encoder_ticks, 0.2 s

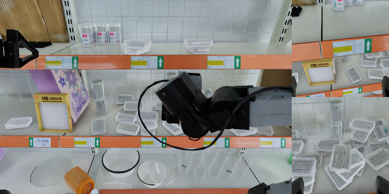R joints 64 61 48 -30 62 39, 246 -142 171, 95 -9 -31, -9 -100 0, 80. L joints -40 42 88 -67 -28 -11, 174 263 350, 93 -16 -33, -17 -99 0, 98. Camera -215 -20 438, 89 -2 -46, -2 -100 0
2775,2741,2592,1711,2759,2496,80,1595,2531,3044,1283,1727,1926,98

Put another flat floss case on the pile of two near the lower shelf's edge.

2697,2862,2528,1888,2744,2486,79,1595,2531,3044,1283,1727,1926,98
